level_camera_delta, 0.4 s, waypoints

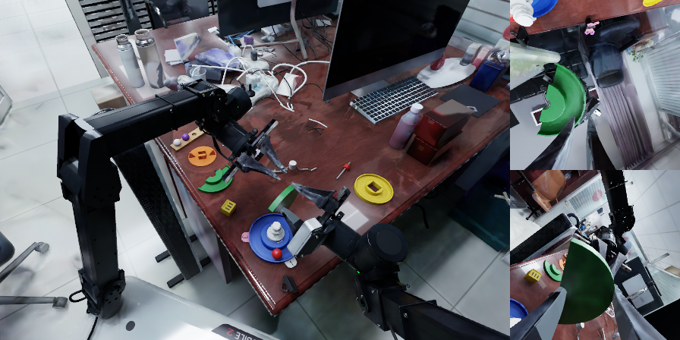R 74 449 313, -75 -12 65, 44 -83 34, 55. L 50 434 373, 77 34 -54, 64 -41 65, 17. Camera 654, 0 75 66, 100 0 0

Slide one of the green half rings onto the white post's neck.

R501495499501501501459 L501495499499500497501
